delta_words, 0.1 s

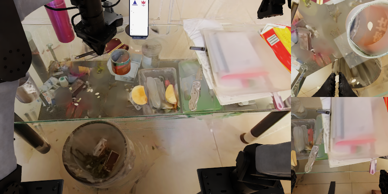R 302 250 382, -1 88 48, 100 -1 5, 94. L -119 459 461, 1 100 3, 87 1 -49, 7. Camera 558, 4 84 54, 100 -5 0

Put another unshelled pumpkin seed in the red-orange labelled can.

R right 0 L right 37 up 11 away 7 ccw 2 tipright 1 close 7
